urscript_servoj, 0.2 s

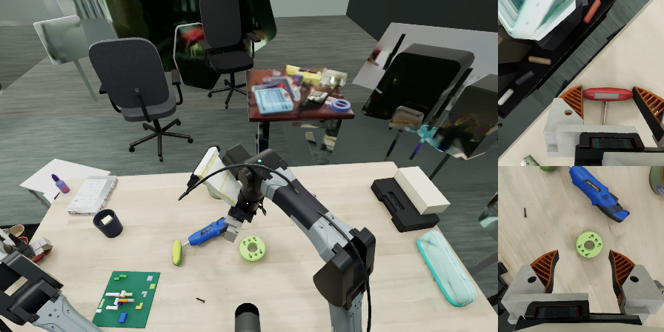R joints 34 111 119 -84 -9 -33, 322 8 210, 10 26 -96, 94 -35 0, 88. L joints 57 149 135 -59 5 14, 324 724 14, 24 20 -95, 68 -73 1, 84. Camera -69 -7 831, 70 -3 -71, -6 -100 -1
servoj([0.5995, 1.9365, 2.0726, -1.4715, -0.1558, -0.5812]) # right
rq_move(49) # right
servoj([1.0014, 2.6057, 2.3536, -1.0214, 0.0879, 0.2366]) # left
rq_move(57) # left

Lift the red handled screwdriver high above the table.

servoj([0.6186, 1.8902, 1.9849, -1.3821, -0.1533, -0.5510]) # right
rq_move(113) # right
servoj([0.9903, 2.4967, 2.2868, -1.0573, 0.0823, 0.2185]) # left
rq_move(153) # left
